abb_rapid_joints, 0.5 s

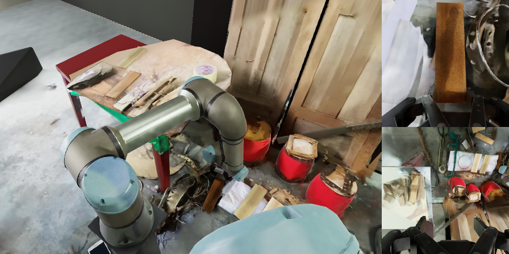R joints 45 -127 111 -95 -70 -41, 376 -378 963, 49 1 -87, 0 100 1, 88. L joints 77 3 74 -156 -96 -23, 560 305 23, -23 -4 -97, -19 98 1, 59. Camera -123 2 1243, 55 41 -73, 59 -81 0
T_ROB_R: MoveAbsJ [44.7,-127.0,110.7,-95.5,-69.7,-40.6], vmax, fine, tool0;
T_ROB_R: g_MoveTo 87.6;
T_ROB_L: MoveAbsJ [76.9,3.2,73.9,-155.6,-95.7,-22.6], vmax, fine, tool0;
T_ROB_L: g_MoveTo 58.9;

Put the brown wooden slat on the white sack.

T_ROB_L: MoveAbsJ [76.8,-9.3,85.1,-154.6,-95.8,-23.2], vmax, fine, tool0;
T_ROB_L: g_MoveTo 18.6;
